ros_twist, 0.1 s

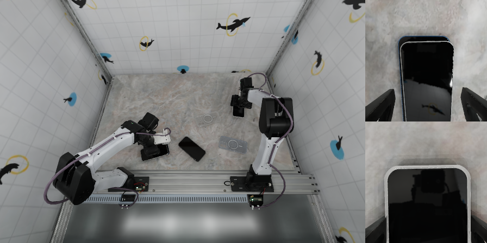R 477 -323 14, 40 -8 -91, -20 -98 0, 75. L 173 169 68, 5 -21 -98, -96 -27 1, 65. Camera -120 2 852, 49 3 -87, 0 -100 -4

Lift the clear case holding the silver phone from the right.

right_twist: {linear: {x: -0.007, y: 0.000, z: 0.027}, angular: {x: 0.02, y: 0.03, z: 0.00}}
right_gripper: {position: 0.034}
left_twist: {linear: {x: 0.000, y: 0.000, z: 0.000}, angular: {x: 0.00, y: 0.00, z: 0.00}}
left_gripper: {position: 0.066}
